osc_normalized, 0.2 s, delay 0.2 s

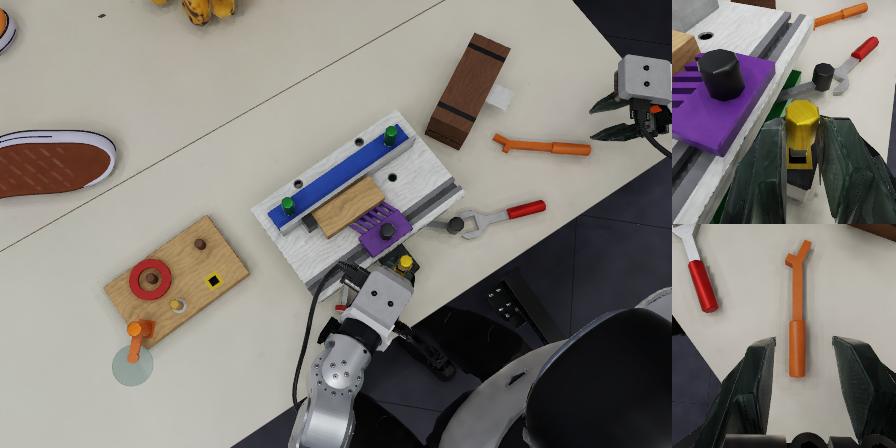R 206 -339 96, 37 43 -83, 74 -67 -2, 33. L 210 -17 81, 32 -87 -37, -94 -35 1, 15. Camera 164 128 771, 20 -15 -97, -59 -81 1

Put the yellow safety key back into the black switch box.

[0.000, 0.000, 0.000, 0.000, 0.000, 0.000, 0.17, 0.003, 0.000, -0.034, 0.000, 0.000, 0.000, 1.00]
